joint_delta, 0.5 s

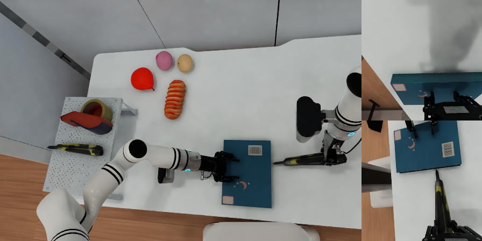R joints 74 83 15 59 -67 68 -51, 301 -170 98, -24 4 -97, 97 -9 -24, 31. L joints -23 -95 130 62 -109 -52 -82, 266 71 38, -1 -72 -69, 100 -2 0, 46. Camera 150 -2 919, 29 26 -92, 6 -96 -26

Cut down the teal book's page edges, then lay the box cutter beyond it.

R471469484612511488591469 L500499504500506506498501
